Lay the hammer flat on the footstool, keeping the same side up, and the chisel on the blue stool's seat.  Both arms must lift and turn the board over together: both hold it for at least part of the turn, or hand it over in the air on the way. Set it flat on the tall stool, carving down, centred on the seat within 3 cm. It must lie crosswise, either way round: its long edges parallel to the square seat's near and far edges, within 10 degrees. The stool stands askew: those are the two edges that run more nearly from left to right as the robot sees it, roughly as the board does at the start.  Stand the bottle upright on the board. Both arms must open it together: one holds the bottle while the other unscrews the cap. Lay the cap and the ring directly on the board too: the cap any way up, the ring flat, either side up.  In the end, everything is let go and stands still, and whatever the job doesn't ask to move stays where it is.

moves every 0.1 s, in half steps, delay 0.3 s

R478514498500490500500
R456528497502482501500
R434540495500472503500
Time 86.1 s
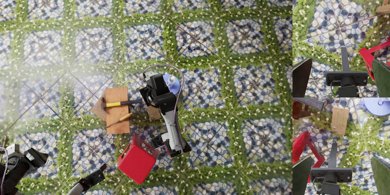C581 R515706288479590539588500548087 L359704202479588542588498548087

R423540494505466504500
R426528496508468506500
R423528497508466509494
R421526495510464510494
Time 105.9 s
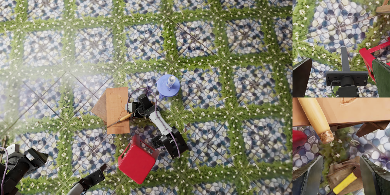C581 R479769269428569493495504600056 L359704202479588542588498548087

R451456455494452511500
R462464458492458509500
R475474461492468507500
R485490467492476504500
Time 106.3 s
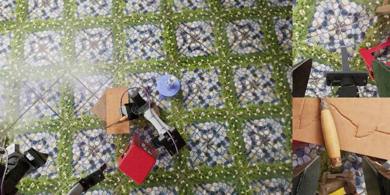C581 R468762266427564476468500595060 L359704202479588542588498548087

R491500472492482501500
R495506478492486501500
R495502483492490501500
R497498487493492502500
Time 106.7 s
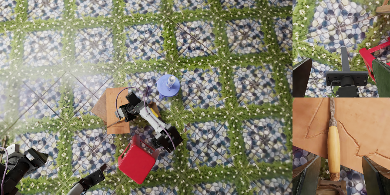C581 R464761262429562466456498590060 L359704202479588542588498548087

R499500489494494501500
R500504490494496501500
R500506490493496499500
R500506490493498499500
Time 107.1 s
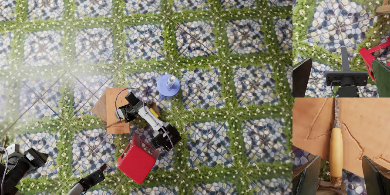C581 R464763261430562464453499588060 L359704202479588542588498548087

R502504488493498499500
R502500488494498501500
R503500487493498499500
R504500485493498499500
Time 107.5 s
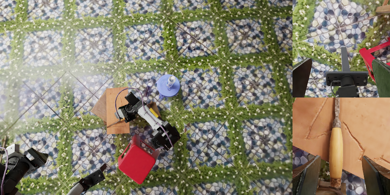C581 R463764261431562463453499588060 L359704202479588542588498548087

R504500485491498498500
R507500485491498498500
R507500485491498498500
R507500485491498498500
